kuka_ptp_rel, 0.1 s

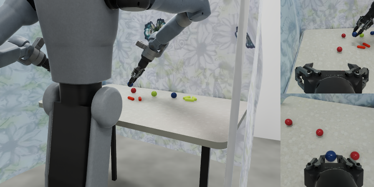R joints 27 69 -80 70 55 -19 -44, 535 73 77, -4 54 -84, 100 7 0, 34. L joints 108 -80 -73 -136 -14 35 45, 304 319 134, 78 -24 -57, -28 -96 2, 103. Camera -705 -553 350, 89 40 -23, 41 -91 0

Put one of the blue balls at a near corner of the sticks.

R: PTP_REL {A1 0.08, A2 -1.53, A3 -0.14, A4 0.10, A5 -0.96, A6 1.45, A7 -1.01}
R: GRIP(23.5)
